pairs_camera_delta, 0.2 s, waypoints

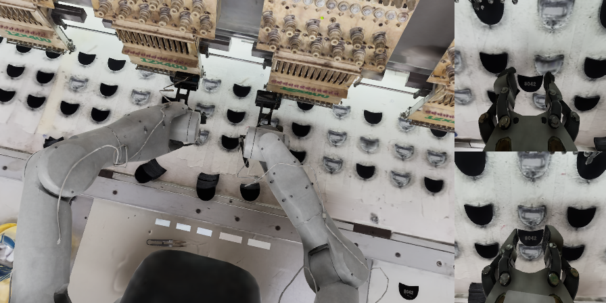R 116 -56 1235, 10 -19 98, 98 17 -6, 50. L -106 -110 1251, 5 -20 98, 99 16 -2, 52. Camera 1194, 0 -27 -96

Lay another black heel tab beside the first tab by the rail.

R: position x=+0 y=+3 z=+2 rotation rx=-0.5 ry=-0.4 rz=+0.0 grip=-3 | L: position x=-4 y=+3 z=+3 rotation rx=-1.0 ry=-0.3 rz=+0.1 grip=-5
